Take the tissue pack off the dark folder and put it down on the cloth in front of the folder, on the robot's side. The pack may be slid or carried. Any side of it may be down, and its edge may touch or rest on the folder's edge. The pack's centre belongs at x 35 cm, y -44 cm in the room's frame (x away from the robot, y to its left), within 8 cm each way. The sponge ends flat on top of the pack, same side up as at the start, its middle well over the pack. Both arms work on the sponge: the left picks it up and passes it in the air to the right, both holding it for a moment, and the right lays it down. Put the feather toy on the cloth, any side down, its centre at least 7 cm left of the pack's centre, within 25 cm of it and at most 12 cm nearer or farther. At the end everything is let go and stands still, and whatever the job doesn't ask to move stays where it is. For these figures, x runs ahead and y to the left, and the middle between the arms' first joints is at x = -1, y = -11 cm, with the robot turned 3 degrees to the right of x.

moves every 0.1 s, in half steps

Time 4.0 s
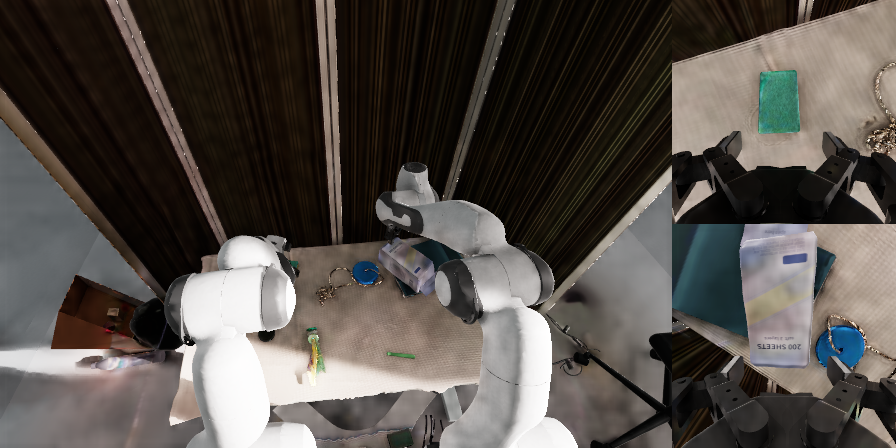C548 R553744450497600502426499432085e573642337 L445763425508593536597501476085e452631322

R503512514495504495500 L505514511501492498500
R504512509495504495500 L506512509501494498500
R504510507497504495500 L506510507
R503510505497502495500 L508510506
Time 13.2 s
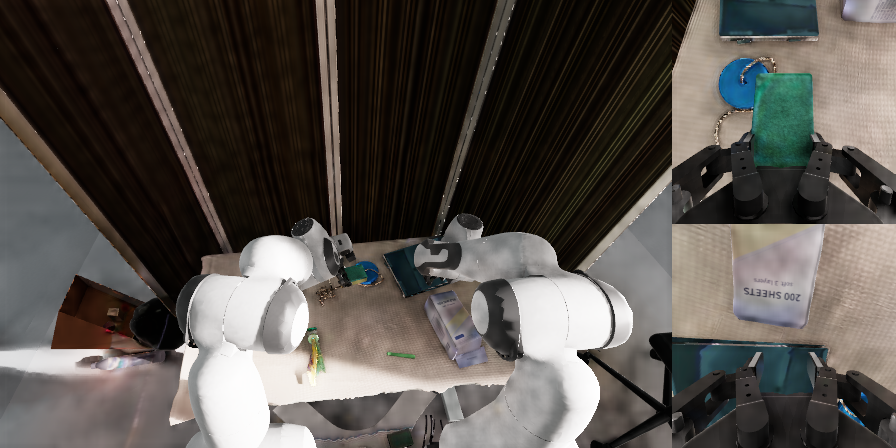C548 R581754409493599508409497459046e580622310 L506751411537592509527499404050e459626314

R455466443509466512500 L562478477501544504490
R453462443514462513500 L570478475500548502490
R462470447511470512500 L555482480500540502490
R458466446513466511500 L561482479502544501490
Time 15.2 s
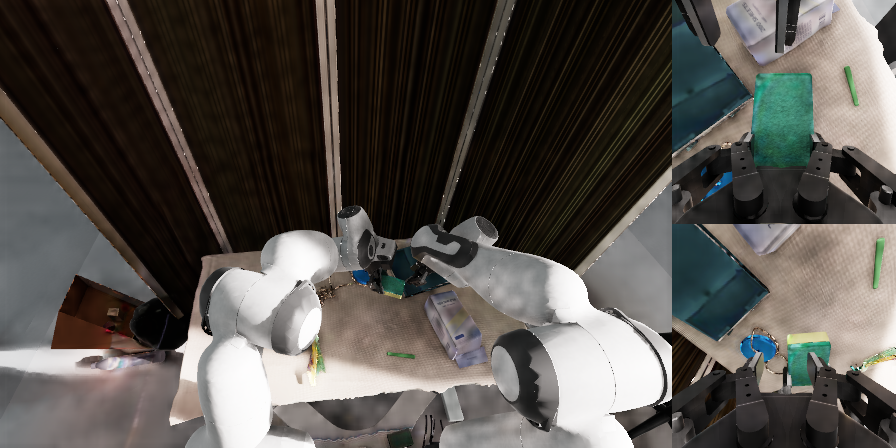C548 R556732400460590519459501409046e578616288 L536746400535593487467500406049e465629317

R478492452500486508500
R480492451500484508500
R482494453499486506500
R487498454499490506500
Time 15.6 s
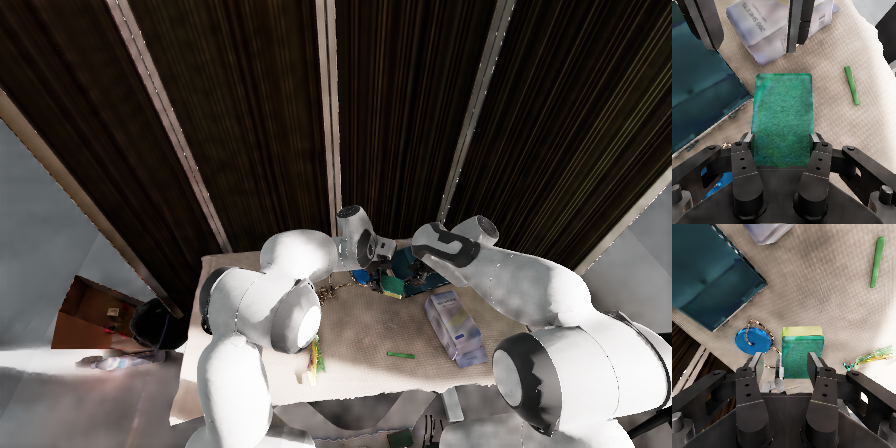C548 R554731399458589518464502407046e578616287 L536746400536593487466499406049e465629318

R490502457497494505500
R492504457497496505500
R493506456495496505500
R493506456495496505500
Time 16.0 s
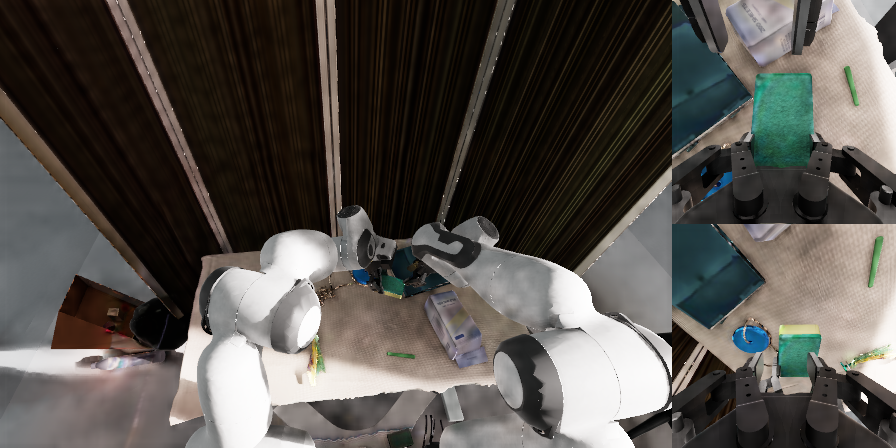C548 R553731398457588517466501406046e578616286 L536746400536592487466499406049e465629318

R495504464
R498500476
R499498486
R499498496
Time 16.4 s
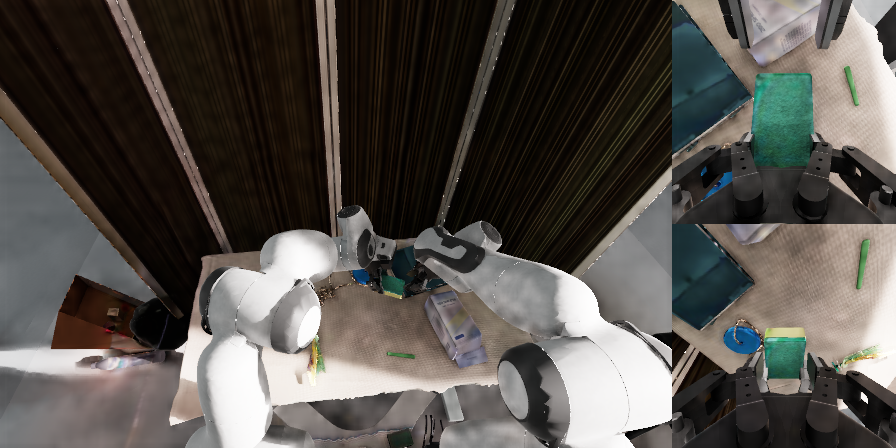C548 R553731394455588516467500406046e579615283 L536746400536592487466499406049e465629318

hold
R499502504
R499504506
R499504506
R499504506
R499504506
R499504506
R499504506
R499502506
R499502506
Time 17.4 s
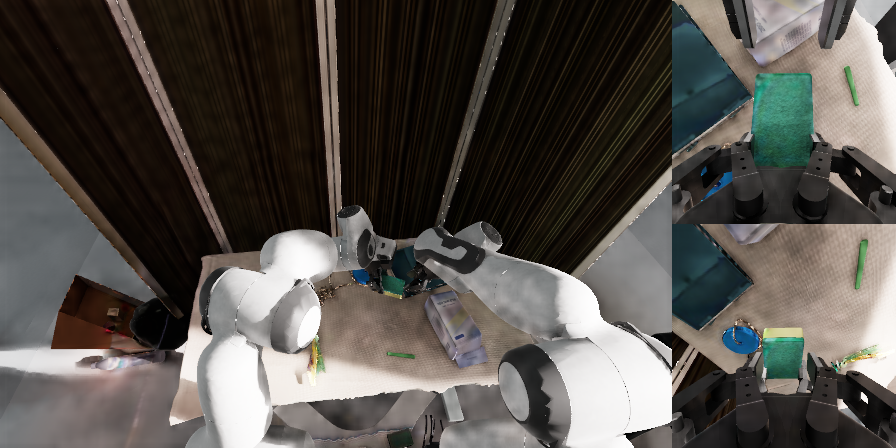C548 R553731393455588515467500406046e579615283 L536746400536592487466499406049e465629318

R499500506
R499498506
R501498504
hold
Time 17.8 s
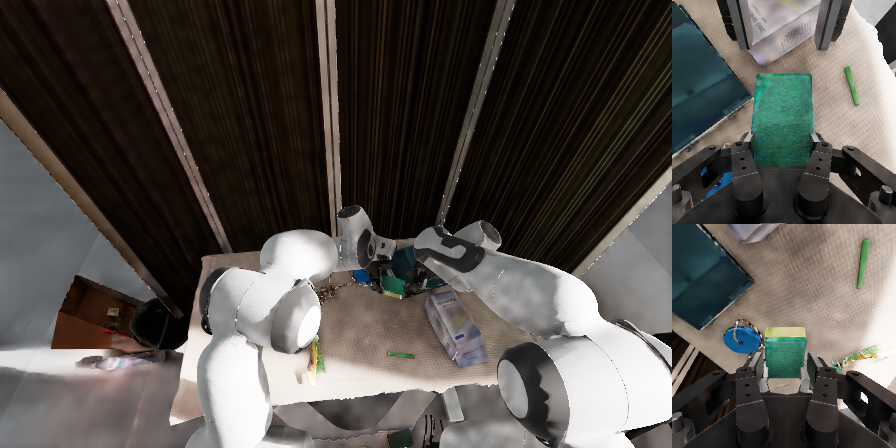C548 R553731394455588515467500406046e579615284 L536746400536592487466499406049e465629318

hold
hold
hold
R496512501500502500539
R490522502500502500539
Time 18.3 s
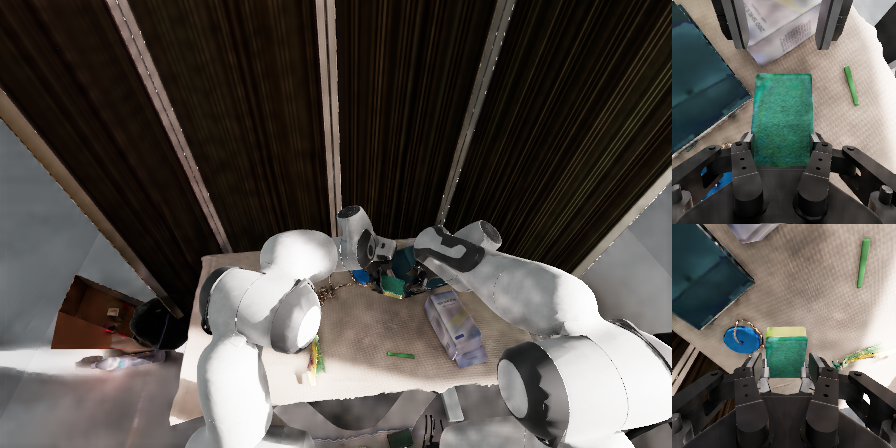C548 R552731394455588515467499406053e579615284 L536746400536593487466499406049e465629318

R481540507501500498536
R478552510501500498528
R480546511501500498519
R482544511501500498511
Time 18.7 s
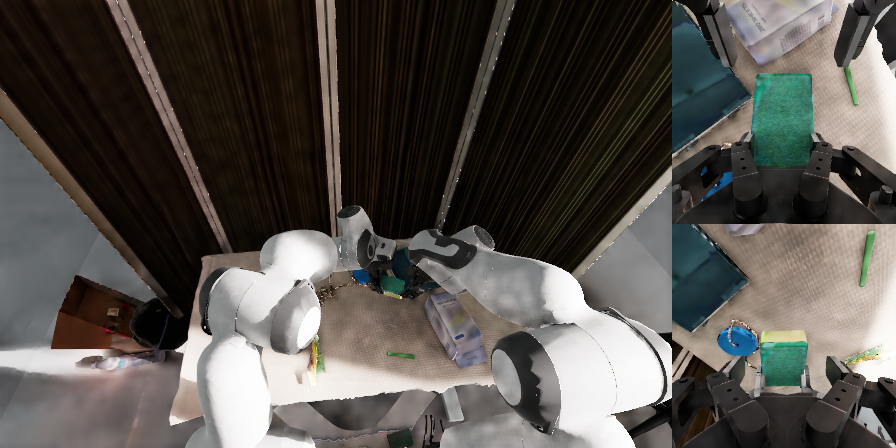C548 R549737394454588514467498406084e578616289 L535746400535593487466499406049e465629318

R484538512
R485532514
R485528514
R488522511
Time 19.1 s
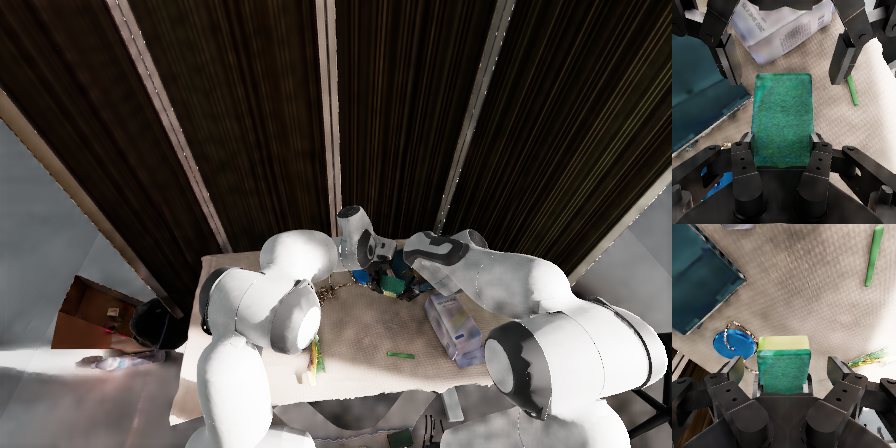C548 R547742395454588514467498406085e577617293 L535746400535593487466499406049e465629318

R490520511
R492518510
R490518511
R490520511
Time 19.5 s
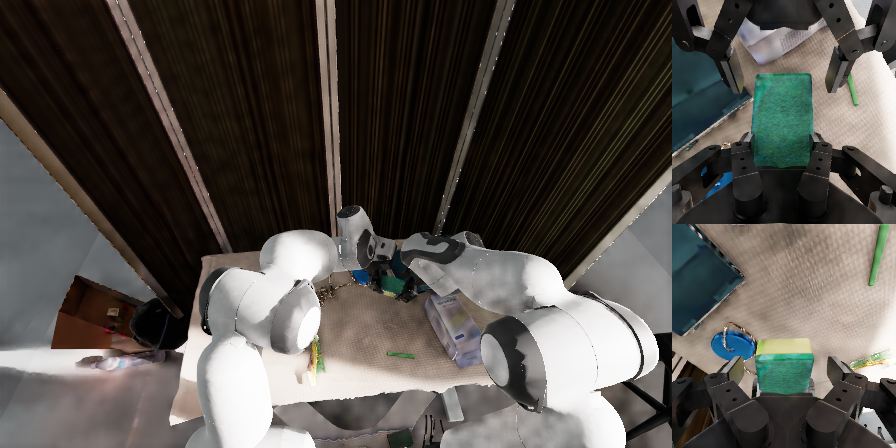C548 R546744396454588514467498406085e576617295 L535746400535593487466499406049e465629318

R492516508
R494512508
R498506507
R498502507505502497500
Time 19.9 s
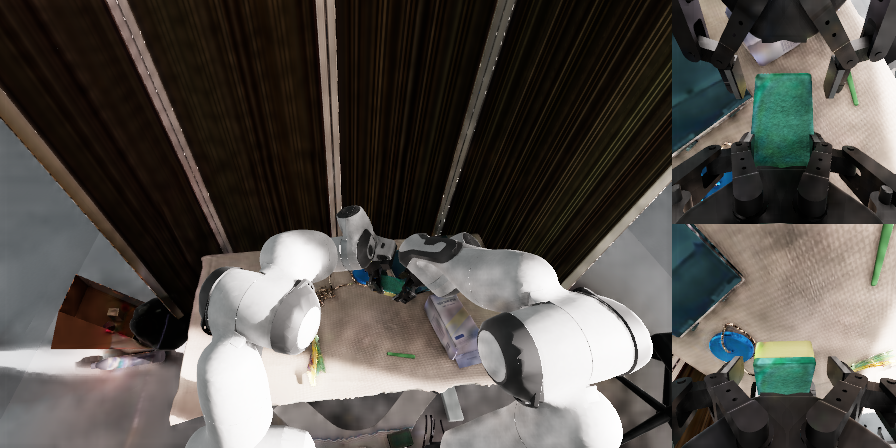C548 R546746396454588514467498406085e576618297 L535746400535593487466499406049e465629318

R498502507505502497500
R498502507
hold
hold
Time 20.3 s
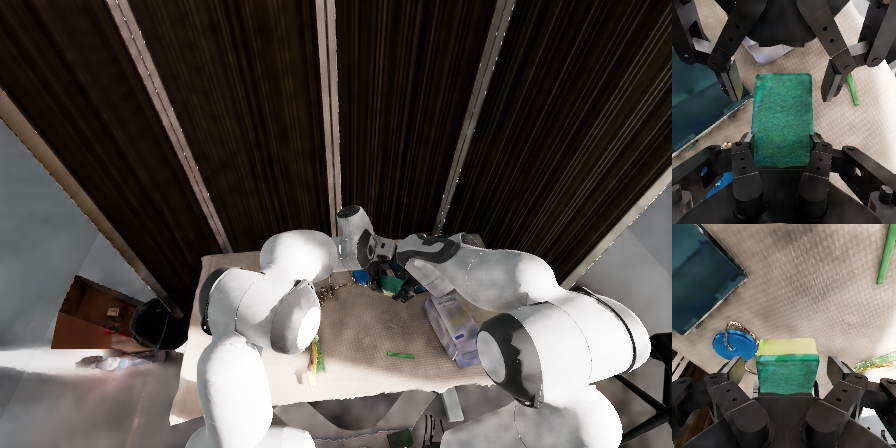C548 R545745397455588516467500406085e576618297 L535746400535593487467499406049e465629318

hold
R503500497
R503500497
R503500497
R503500497
R503500495
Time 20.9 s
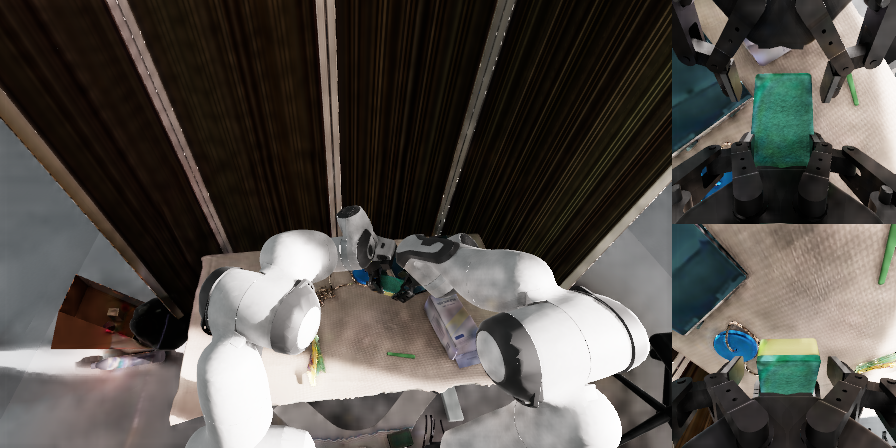C548 R545746397455588516466500406085e576618297 L535746400535593487467499406049e465629318

R503500495500500500460
R503498497500500500460
R503498497500500500460
R502496500500500500460
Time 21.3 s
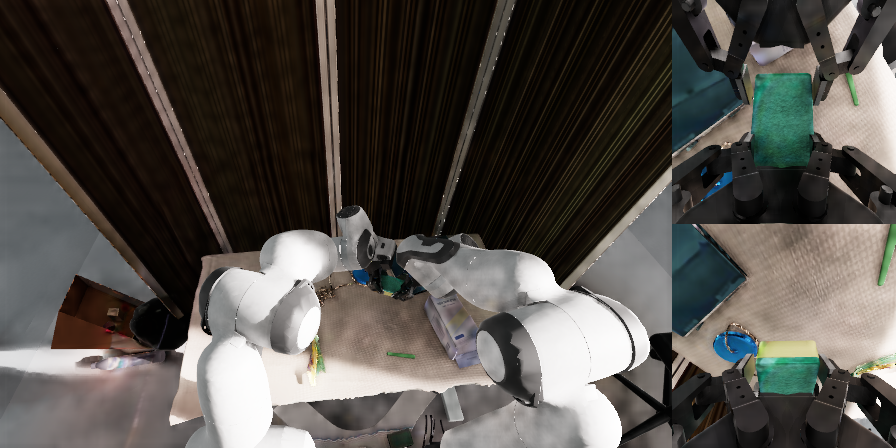C548 R545746397456588516466500406060e576618297 L535746400536593487467500406049e465629318

R500496498500500500460
R500494498500500500460
R500496498500500500460 L503498495
R500496500500500500460 L503498495
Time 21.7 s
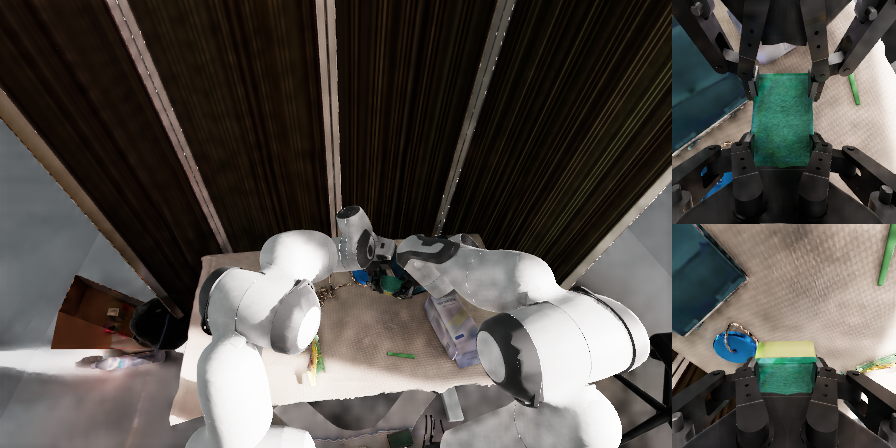C548 R545746397456588516466500406046e576618297 L535746400536593488467500406049e465629318

R500496500500500500460 L501498496
R500496500 L501498496
R500496500 L501498496
R500496500
R498496500
R498496500
R498496500
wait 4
L500502498500502500536
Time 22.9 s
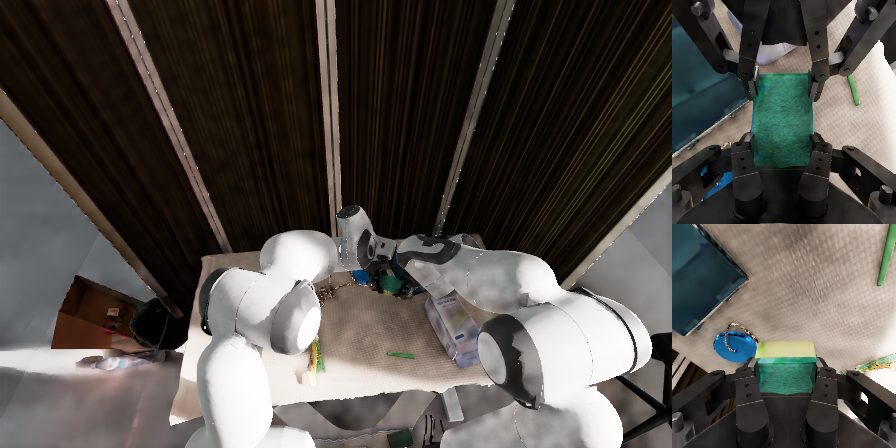C548 R546746397456588517466501406046e576618296 L535745400536593487467500406049e465629317

L500500498500502500536
L500500498500502500536
L501500504502500500527
R519504493498506500490 L473496515504500501518
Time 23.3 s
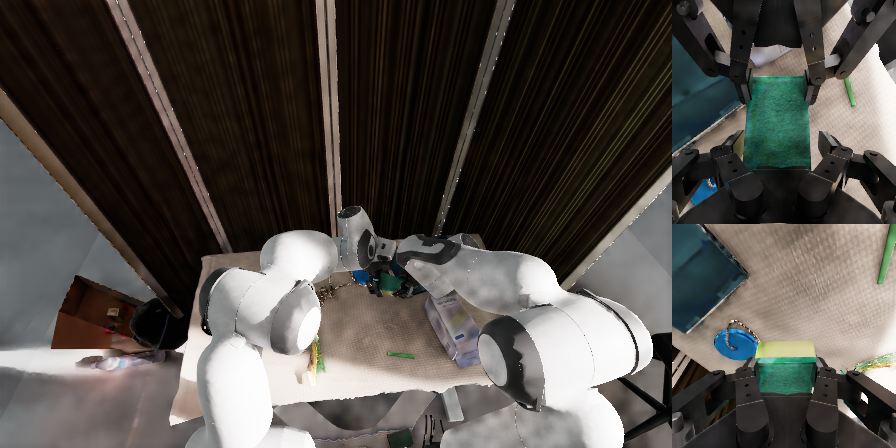C548 R545745397455588517466501406046e576617296 L536746399535592486466498406081e465628317

R538508487498512499490 L446492523504500501509
R564512476498520499490 L417498514507512502500
R587516467498526499490 L398506502510524506500
R574514467500522500490 L412508495510522506500
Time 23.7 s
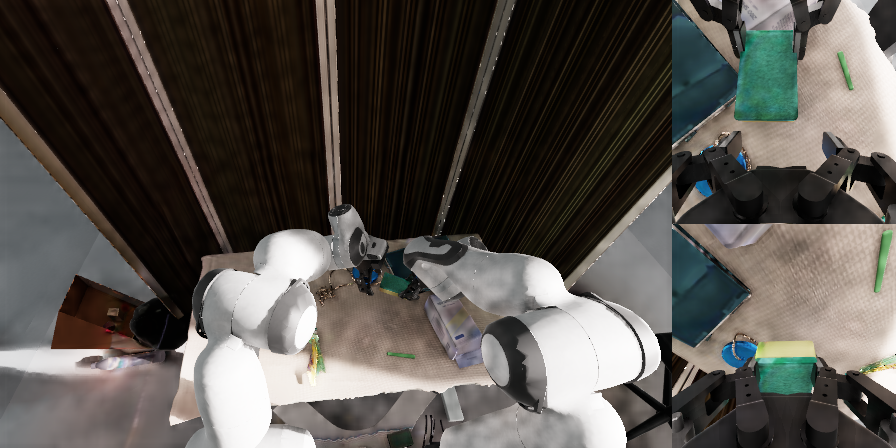C548 R553746395457588519459500409046e577617294 L527746401534593486461500408085e463628316

R580512466500526500490 L416514477511530510500
R580512464502528500490 L417520465514536513500
R569510469502524500490 L428518468514534513500
R574512466502526501490 L422520466516536515500
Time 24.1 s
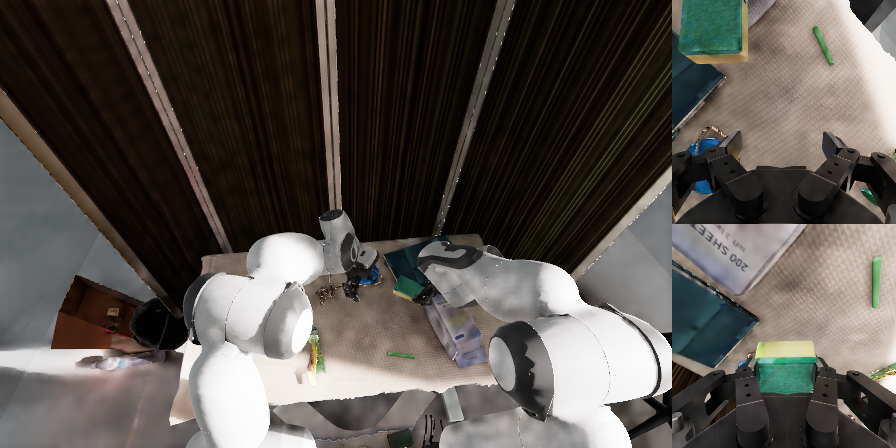C548 R563747391460589523449499414046e579616291 L518749396530594484447502415085e461626313

R579512462502528501490 L413522466518540516500
R570512466502524501490 L422520476518534514500
R576512465504524499490 L417522473520536514500
R582512464504526499490 L413524472520540514500
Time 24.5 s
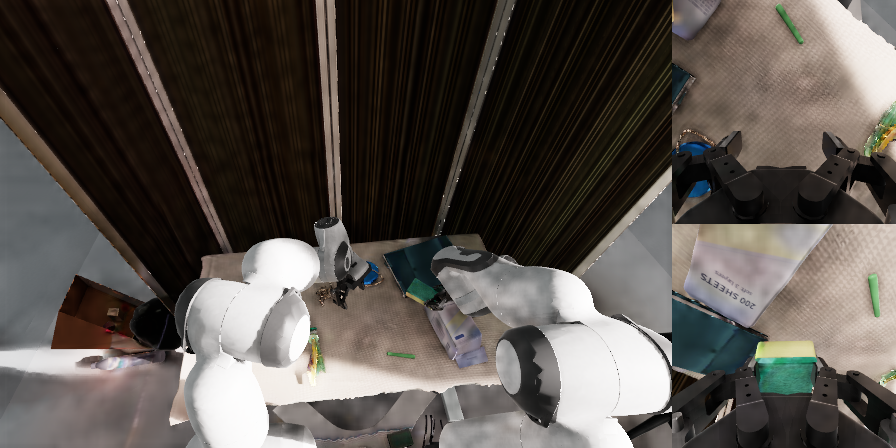C548 R574748388462589527439498421046e580616288 L509752390523596484433503426085e460623309

R571512468504522499490 L423520478520536514500
R575514463504522499490 L418522477520538514500
R581514462504524499490 L415522473522540513500
R570514466504520499490 L425518479519536512500
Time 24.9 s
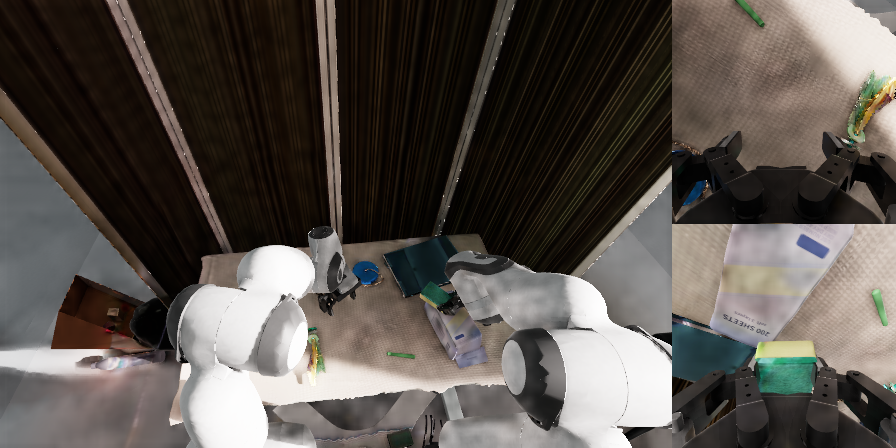C548 R584749384466589532430499429046e582616285 L499756384516598486421504439085e460621305

R574522466504524499490 L420520474520538514500
R576530465504528499490 L415522473520542516500
R562528468503524497490 L427516481520536514500
R551542473501516498490 L429516480519534512500
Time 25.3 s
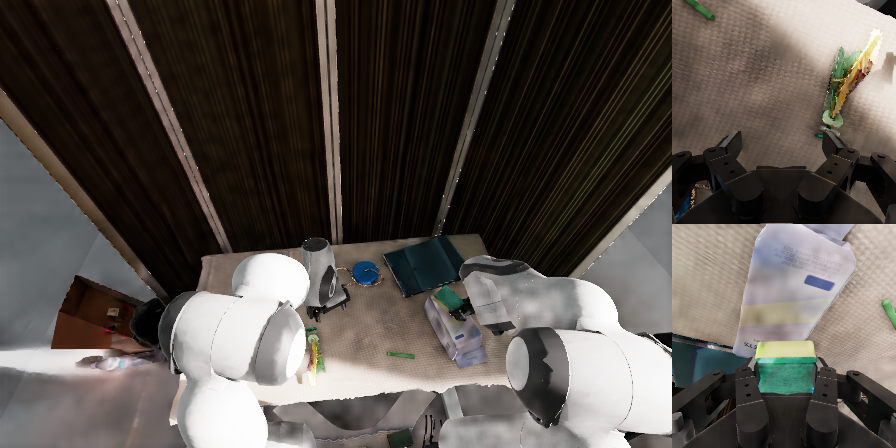C548 R594751381469588537422499438046e583616285 L490759379509599489411503454085e459620301

R540550478501510498490 L434512483517534510500
R535556481499506496490 L438512484517532510500
R533558484499504496490 L443510487517528510500
R528548489 L458504498515520509500
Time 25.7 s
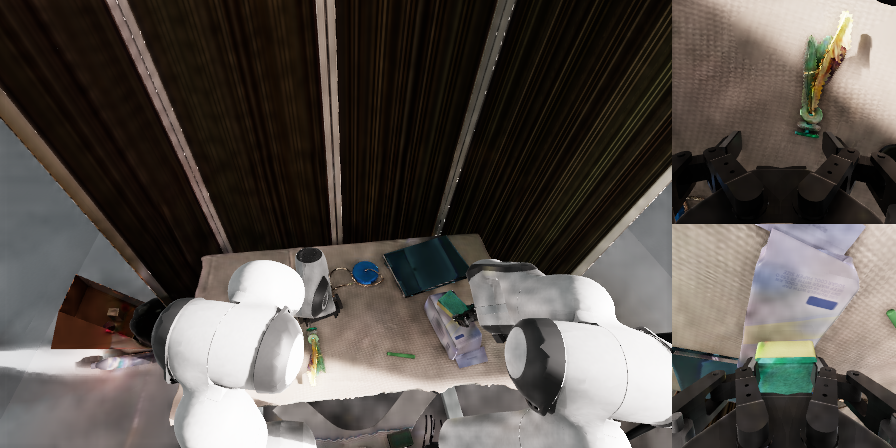C548 R597756378470587538420499440046e583616288 L483762375505600493406502466085e459619298

R524542496 L465502500512518507500
R521536501 L468500504512518505500
R519534504 L468502506512518505500
R517536504 L468502506512516505500
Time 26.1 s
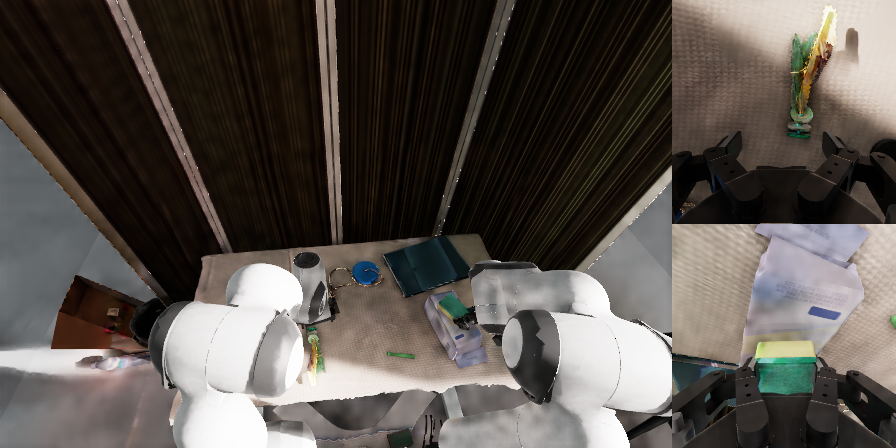C548 R597759377470587538420499440046e584616291 L480763373503600494404501472085e459618297

R517536502 L468502504512516505500
R517536502 L470502505512514505500
R516536500 L472500505512514505500
R515530501 L477498508512512505500
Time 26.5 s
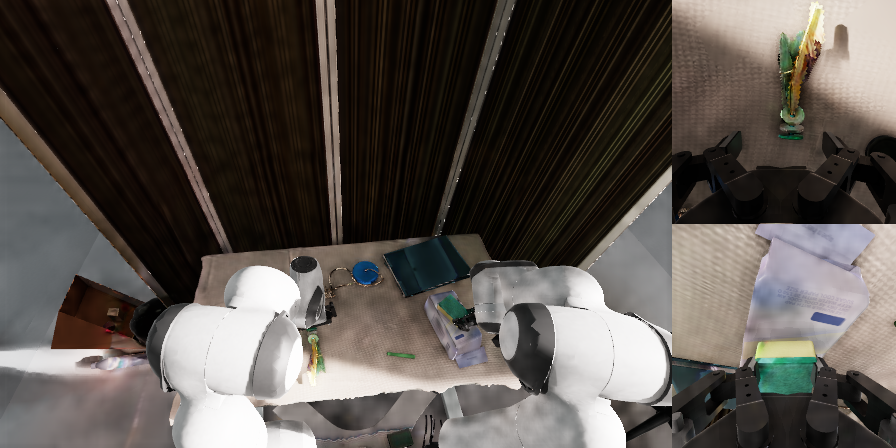C548 R598761377470587538420499440046e584617294 L477764372502600496403501476085e459618296

R515526501 L482496511510510506500
R515522503 L485496514509508504500
R513518503 L487496515509506504500
R513518501 L487496515509506502500
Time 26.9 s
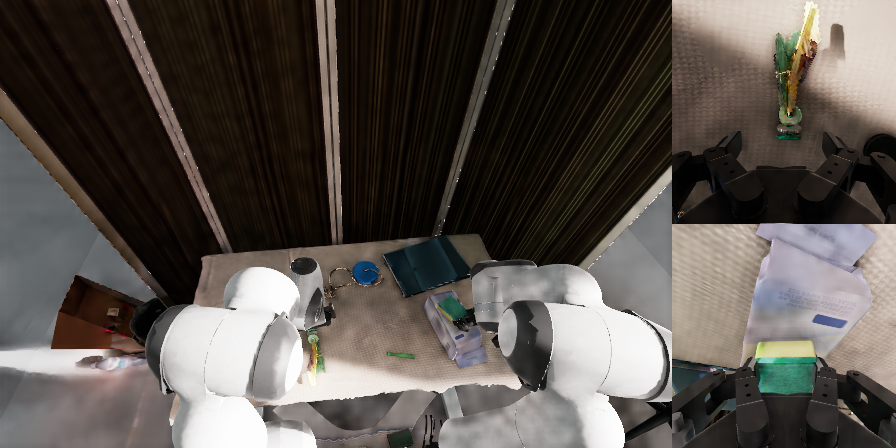C548 R598762378470587538420499440046e584617295 L476764372501600497403500478085e459618295

R513518501 L487496515509506502500
R512518499 L488496511507504502500
R510514500 L494498508
R504508501 L497498503
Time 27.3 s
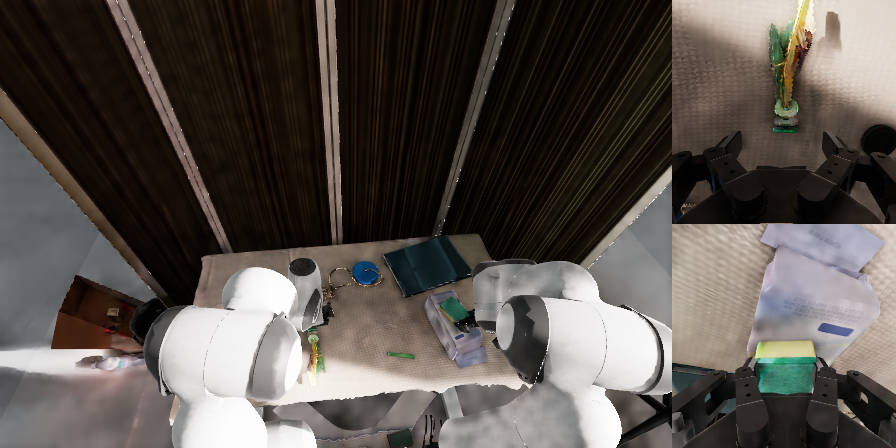C548 R600764378471588538419500441046e584618298 L475763373500600500402500480085e458618295

hold
hold
hold
hold
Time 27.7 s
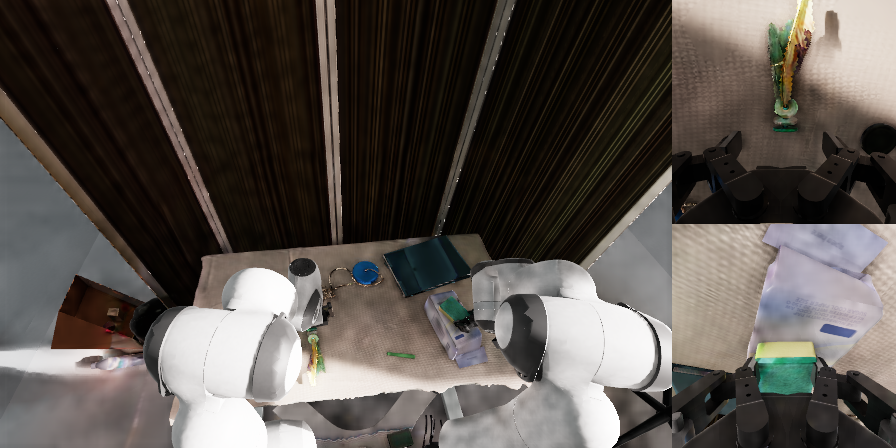C548 R600764378472588538420500441046e584618298 L475763373500600500402500480085e458618295

hold
hold
R500498498500500500539 L502522500500498500477
R500498498500500500539 L502542500500498500477
R500498498500500500539 L500572500498498500481
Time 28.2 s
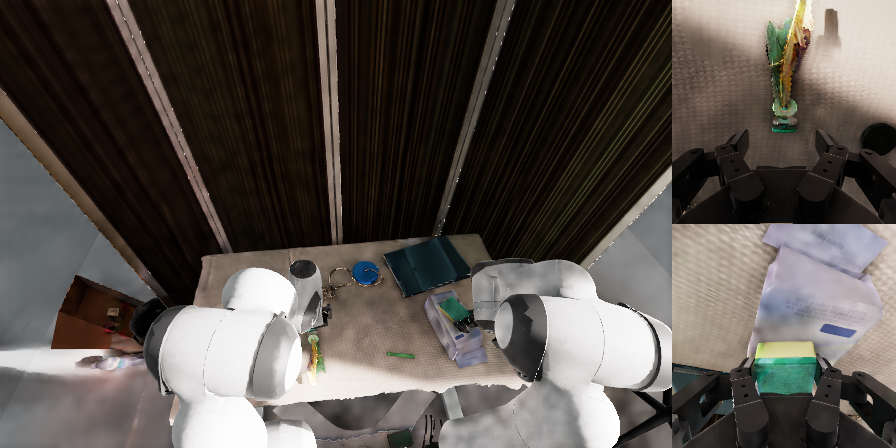C548 R600764378472588538420500441058e584618298 L474765373499600501402499481067e458618296

R500498498500500500532 L502596501498496499491
R500498498500500500523 L505592503495496497500
R506476490500500500515 L507590504495494495500
R512456481500500500506 L510586508495496497500
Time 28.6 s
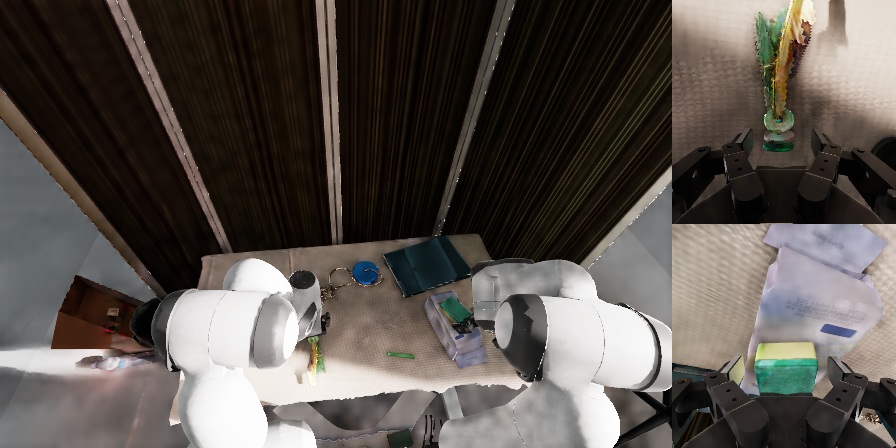C548 R600764378472588538420500440085e584618297 L473776372499600501402499480062e456622306

R518436471 L514562515
R518424465 L514544517
R515422459 L514526517
R508430459 L512516516
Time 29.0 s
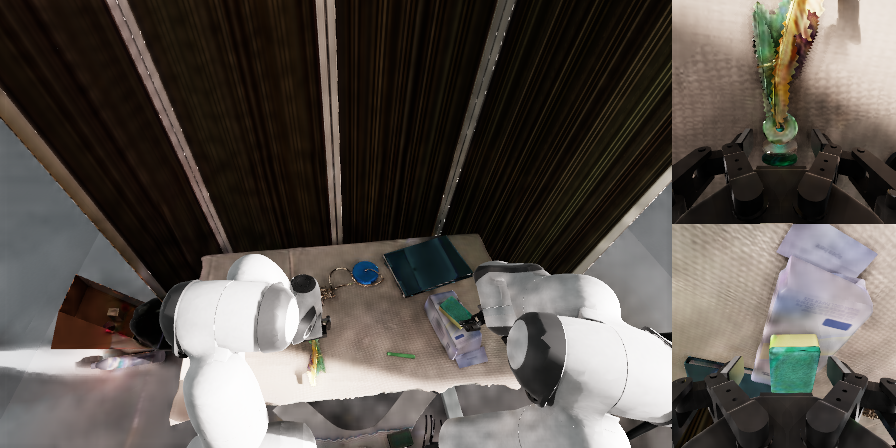C548 R604756376474589538420502441085e585616288 L473781372500600500402500480062e455625312

R501448463 L510512514
R495460464 L507512513
R494468466498500507500 L507512511
R494472468498500507500 L506512507
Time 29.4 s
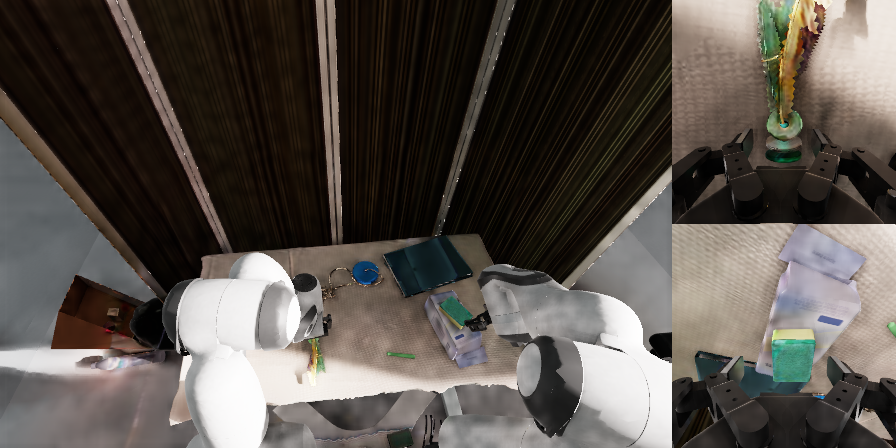C548 R606750374474588539419503441085e584615278 L474781373500600500402500479062e455625314

R495474472497498505500 L503508503
R493474473 L500504500
R493474473
R493476473
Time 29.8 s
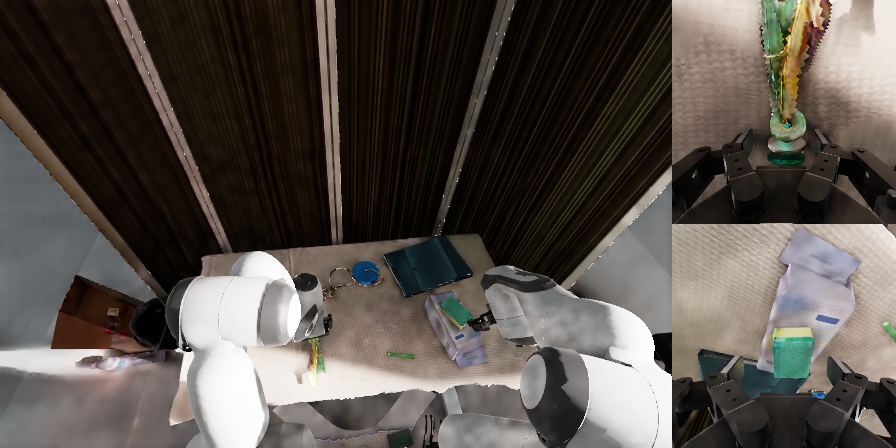C548 R607747373474588539419502441085e584615274 L475783374500600499402500479062e456626315

R492480475 L498496499
R490486478 L500496498
R487492481 L500496498
R487496481 L500496498
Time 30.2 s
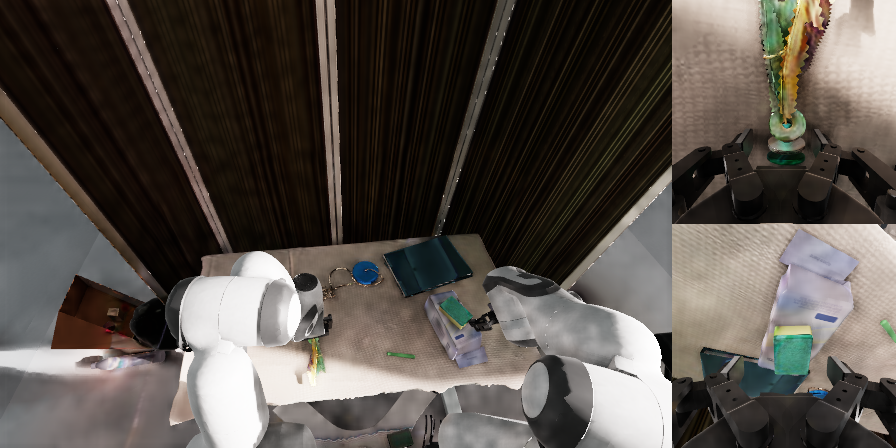C548 R607746372474588540419502441085e583615271 L475783374500600499402500479062e456626315

R487496481495498503500 L500496498
R490496484 L500496498
R495494489 L500496498
R497496495 L500496498
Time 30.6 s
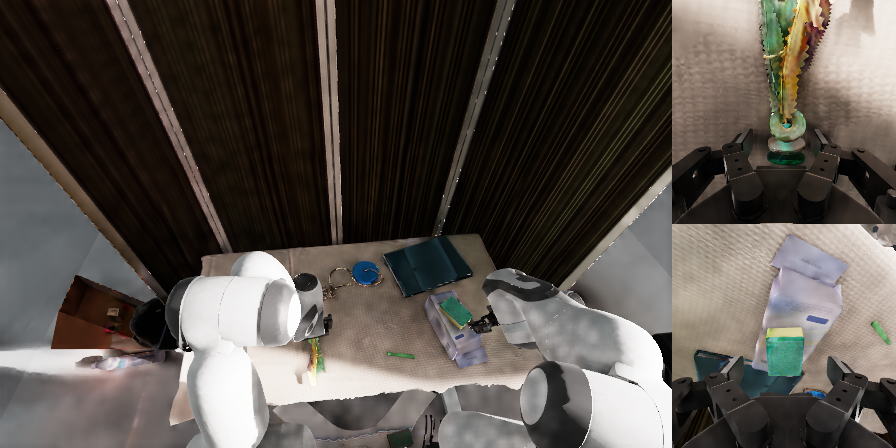C548 R606745370472588538420500441085e582615269 L475783374500600499402500479062e456626315

L500496498
L500496498
L500496498
hold
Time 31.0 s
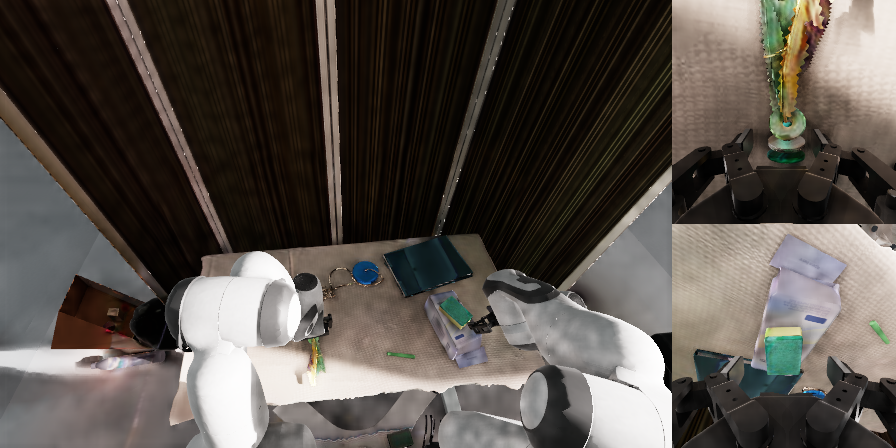C548 R605745369472588538420500441085e582615268 L475782374500600500402500479062e456626315

hold
L499500496
L499500494
L499500496
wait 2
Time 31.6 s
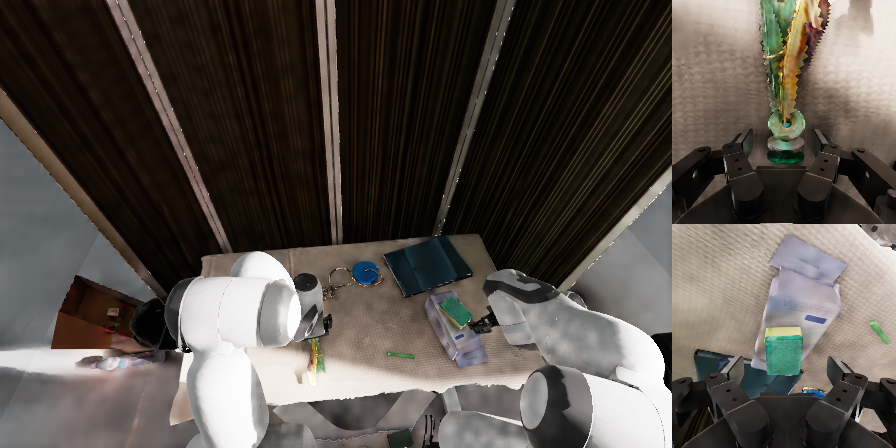C548 R605745369472588538420500441085e582615268 L474782374500600500402500479062e456626315

hold
hold
L500500500500500500460
L500500500500500500460
L500500500500500500460
